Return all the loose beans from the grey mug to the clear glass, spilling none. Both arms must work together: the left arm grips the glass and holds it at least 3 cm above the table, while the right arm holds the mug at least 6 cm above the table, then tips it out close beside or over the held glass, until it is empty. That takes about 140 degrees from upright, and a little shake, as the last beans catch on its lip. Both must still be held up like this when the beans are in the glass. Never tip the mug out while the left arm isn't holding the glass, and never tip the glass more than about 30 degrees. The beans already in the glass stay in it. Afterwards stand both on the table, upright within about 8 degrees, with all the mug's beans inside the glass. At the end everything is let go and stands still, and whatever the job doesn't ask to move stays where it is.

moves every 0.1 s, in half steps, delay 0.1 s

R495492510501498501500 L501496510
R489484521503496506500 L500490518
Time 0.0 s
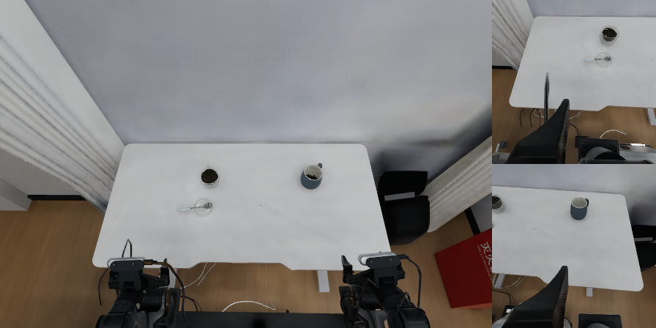C559 R578710300494565575600499509099 L427709297495568573600502505098

R478470541504492510500 L502482538503502500500
R469454561508488515500 L501474555506504500500
R466450563511488515500 L504472558507504499500
R465448569512490516500 L505472565507506499500
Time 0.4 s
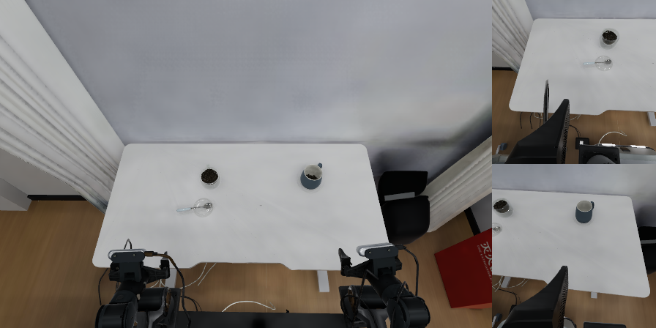C559 R575707306488565575599504512099 L427708303496568573600502504098

R464450573510490518500 L508472571508506500500
R464448579512490519500 L508470577508506500500
R473458560511494515500 L504474558508504500500
R473462562509496516500 L507476561509504498500
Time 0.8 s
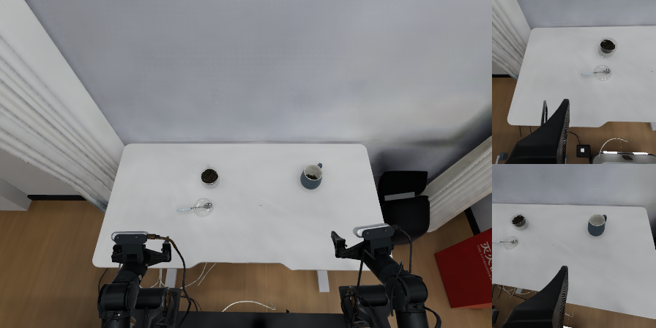C559 R570701317479561576598512517099 L427705313497567575600503501098

R470464571508498517500 L509480567509504498500
R466462582509498519500 L512480578509504498500
R474466564509500516500 L510482561509504498500
R477470567508502515500 L510486561509504498500
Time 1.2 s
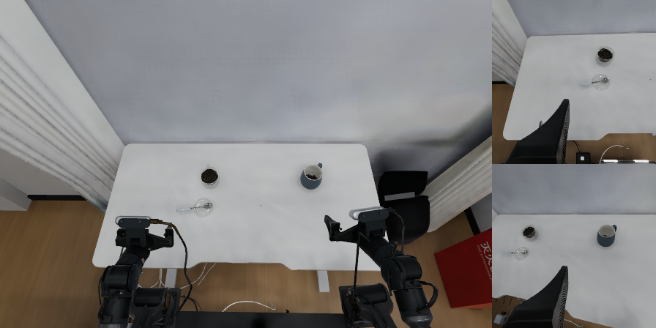C559 R566697327473557577596519520099 L429704323499565576600502499098

R474476575506502516500 L511490569507504499500
R469476588506504519500 L512492578507506499500
R475478568506502516500 L510490561509504498500
R478484568508504515500 L513494562510504499500
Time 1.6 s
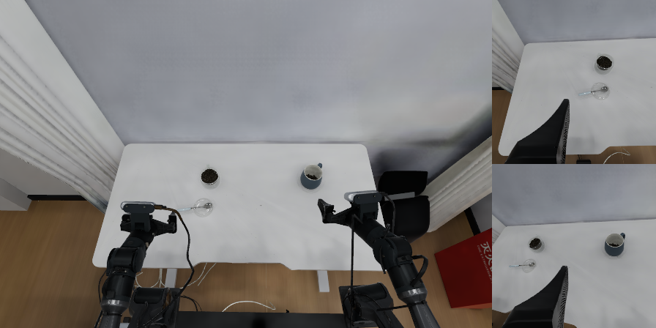C559 R562695339469554578595527519099 L430704334501564577600502496098

R476490575506506513500 L514498566509504498500
R474494588506510516500 L516502577510504496500
R481492568506508513500 L511498560509502498500
R484500569505510512500 L514502560509504498500
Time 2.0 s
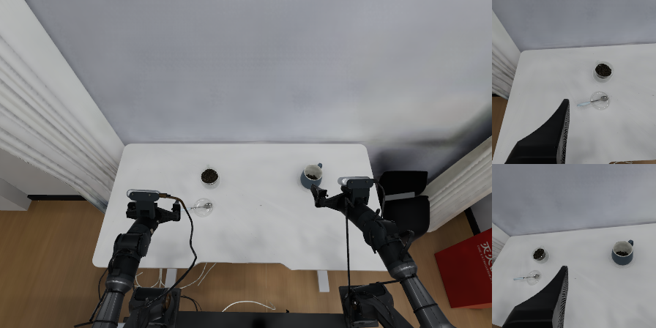C559 R558696350468552579593533516099 L431706344503562578600502495098

R482510576504510510500 L518508565509504498500
R480512585507512510500 L520514573509506498500
R485506567505510509500 L517506557509504498500
R487512563505512506500 L517510557509504498500
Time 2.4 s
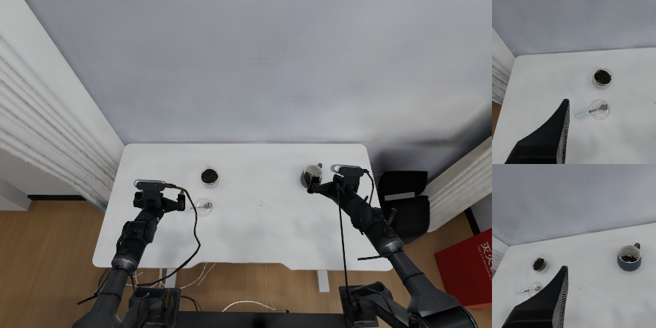C559 R555701361470551581592538511099 L433710353505561579600502493098

R487522569505514506500 L520516560509504498500
R486532577505518506500 L522524569510504496500
R490522560504514504500 L519516553509504498500
R493528558506516503500 L520518552510504496500
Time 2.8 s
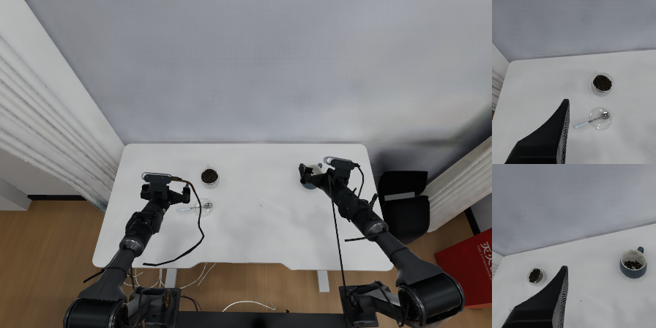C559 R553707371474550583592540504099 L435715362506560580600502491098

R493538558504518502500 L521526553510504496500
R494548565503520500500 L524534559510504496500
R495534551504514499500 L520522546509504498500
R498538545504516496500 L519524545509504498500
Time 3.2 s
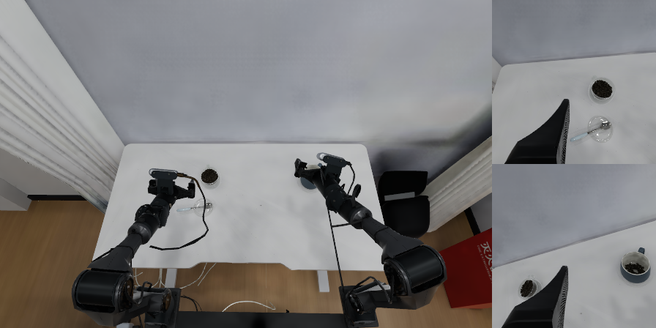C559 R552715379482550584591540495099 L438722370508558581599501489098

R498548545506518495500 L522532548509504498500
R499560550505520493500 L526544552510504496500
R501544540503516494500 L522530539509504498500
R503546533505516493500 L521532535509504498500
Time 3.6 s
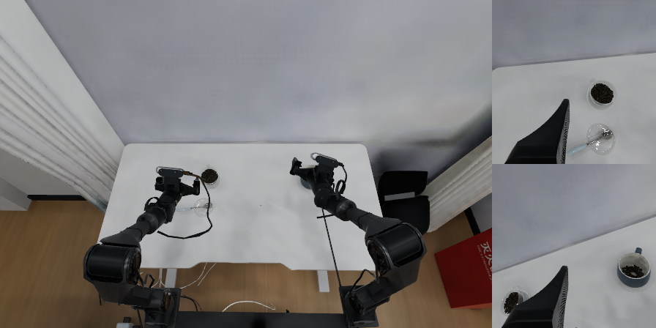C559 R552725386491551586592537487099 L440729376510556582599500488098

R504556531505518490500 L522538537510504499500
R505570533505520487500 L525550539511504498500
R506552524505516490500 L520536531509504498500
R509552519505516487500 L519536526509502498500
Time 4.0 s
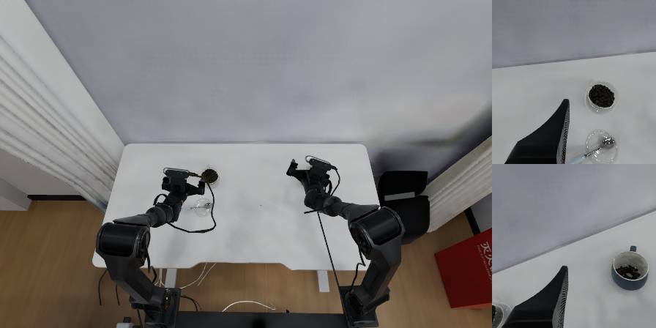C559 R553736390502551586593531479099 L443738381512554583599500486098

R512558516505518485500 L520544525510502496500
R513570515507520481500 L524556527511504498500
R511552512505516485500 L519540521509502498500
R514552504505514482500 L518540516509502498500
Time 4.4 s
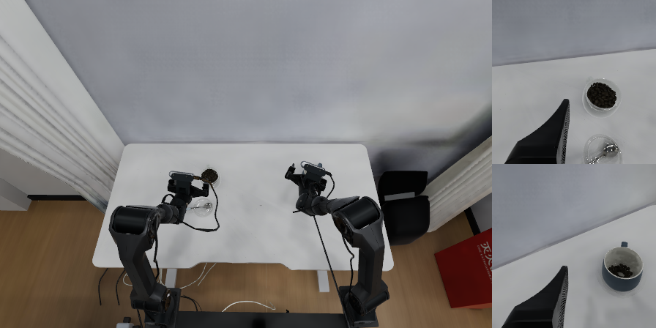C559 R554748391514550586593524471099 L446748384514552584599500484098

R516558499507514478500 L518548514510502496500
R517564495507516475500 L519556512510502496500
R516548497507512481500 L517540509509502498500
R514536495508510482500 L514532506509502498500
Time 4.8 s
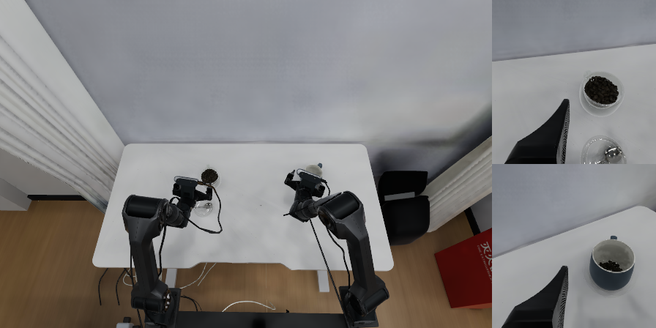C559 R557759390526546585593513465099 L448758384516550585598499482098

R512528495506508483500 L513526505509502498500
R510526493506508483500 L511526503507502499500
R509522495506508486500 L511520503507502499500
R509518495505506487500 L511514503507502499500
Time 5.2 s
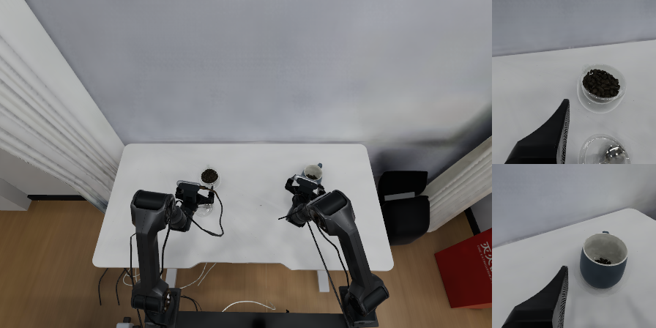C559 R559765388533542585592506461099 L449764384516548586598499482098

R507512496505506490500 L511510503507502499500
R504506499505504493500 L510506505
R504506499505504493500 L510506505
R503508497505502490500 L508506503
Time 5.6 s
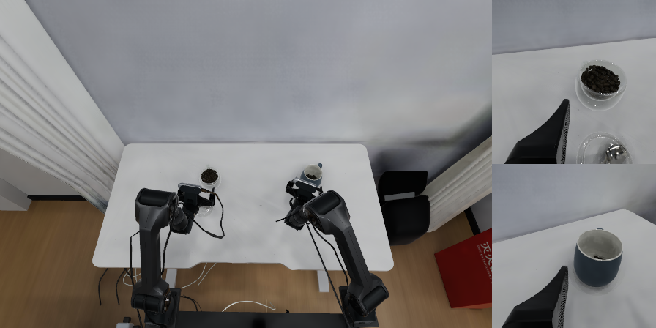C559 R560767387537540584591502459099 L449767384517547587598499481098

R504510496505504490500 L510508502
R504508496503504492500 L507506502
R503502497503502494500 L507502505
L505498506
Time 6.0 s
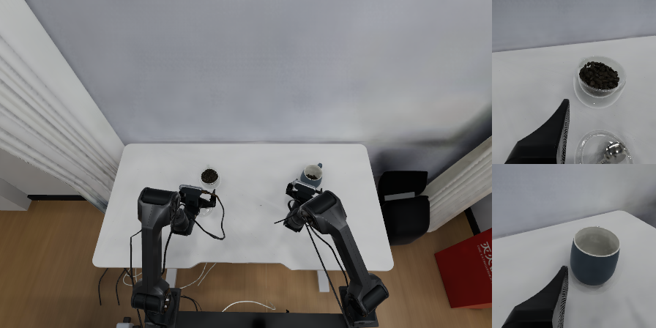C559 R561769386539538584591499458099 L450769383518547587598499481098

R500496503 L505494506
L504494504
L503494506
L503494506
L504494504
L504494504
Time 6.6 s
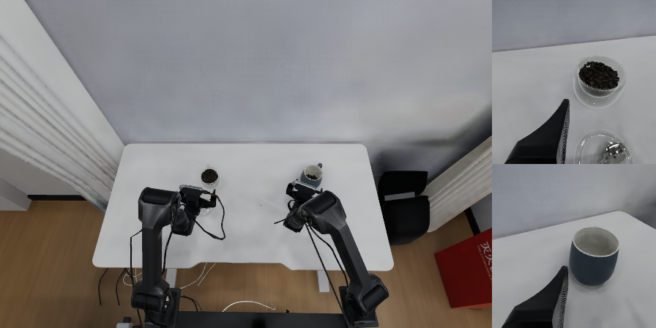C559 R561769386540537584591499458099 L450769383518546587598499480098

L503494506
L503494506
L504494504
L504494504
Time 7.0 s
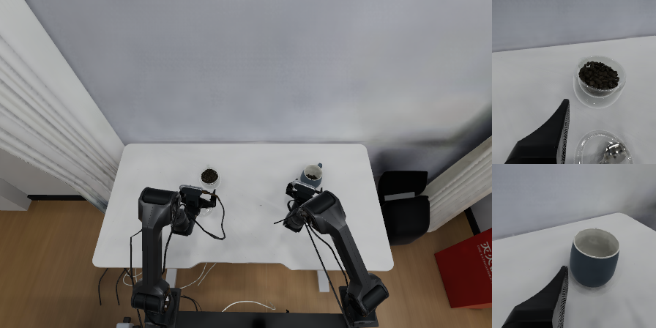C559 R561769387540536584591498458099 L450769383518546587598499480098

L503494506
L503494506
L503494506
L503494506
L504494504
L504496504
L503496503
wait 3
R504508507 L502504511504500499500
R506514516 L506508522
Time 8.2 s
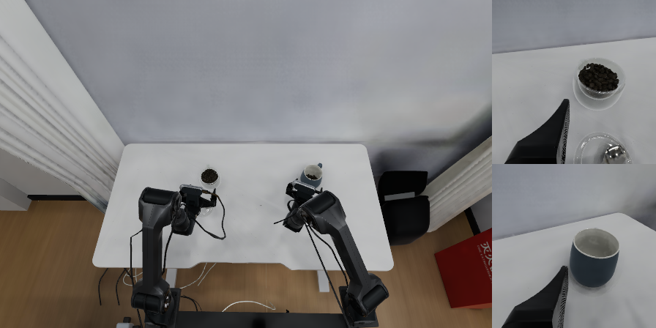C559 R561769387540536584591498458099 L451769384518545587598499481098

R514530536501500499500 L511520544510500499500
R523544552 L515530559511500498500
R520538546 L512526549510500499500
R520536546501498499500 L511524544509500498500
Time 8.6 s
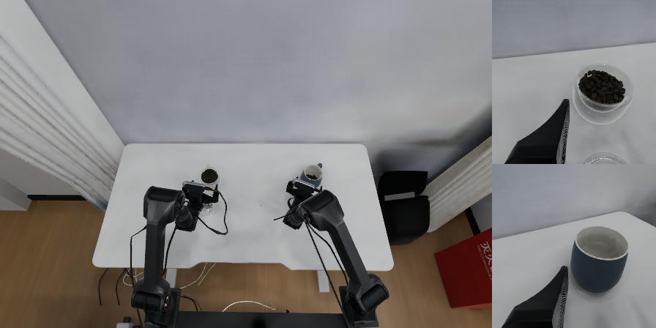C559 R563774392541535584590498457099 L452773391518540590598499481098

R518536543 L509524543509500498500
R516536542 L509522543509500498500
R515532538 L508520536509500498500
R514526530500498500500 L507516529507500499500
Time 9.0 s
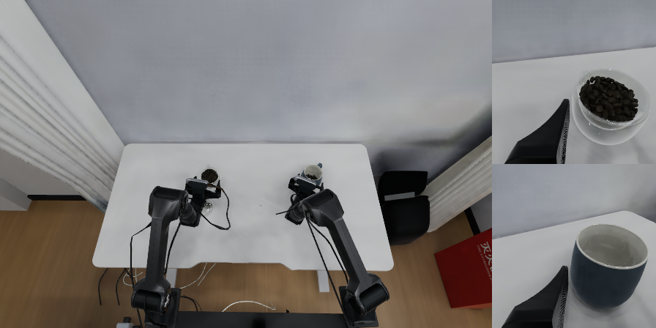C559 R566780399541533585590498457099 L454777398518536592598499481098

R509518525 L506510522
R507516520 L505508517504500499500
R506514519 L503508516
R508514517 L503510516
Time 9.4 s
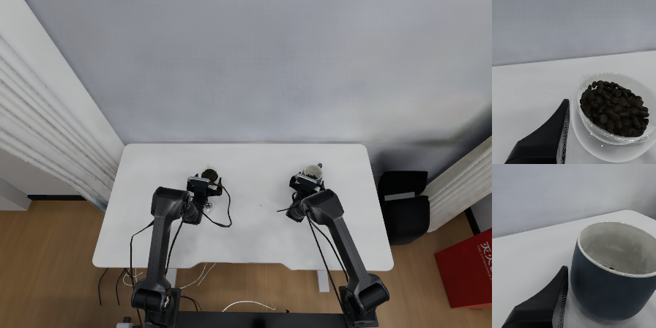C559 R568783402542532585590499456099 L455779402519533593598499481098

R506512513 L502508511501500499500
R506512513 L502508511501500499500
R505512514 L502510509501500499500
R505510514 L502508509
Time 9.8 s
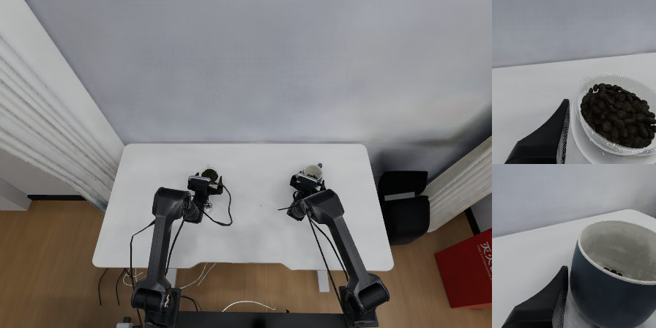C559 R569784404542532585590499456099 L455780404519531593598499481098

R504508510 L501506504
R503506506 L501502504
R501504504
R500504503
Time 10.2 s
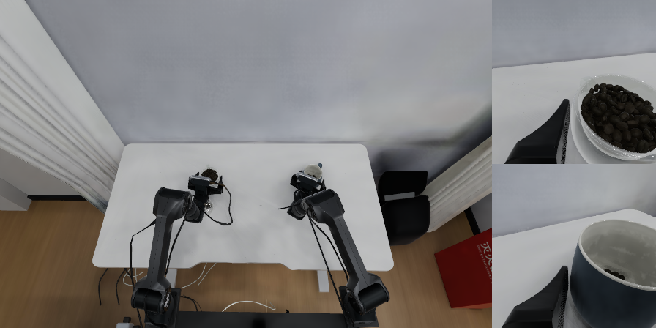C559 R569785405542532585590499456099 L455781405519530593598499481098

R500504503
R500504503
hold
hold
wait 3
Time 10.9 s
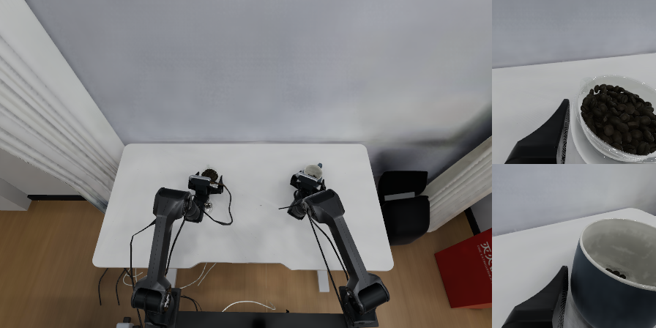C559 R569785405541533585590499457099 L455781406519530593598499481098

hold
hold
hold
R500498500500500500460 L499500499500500500460
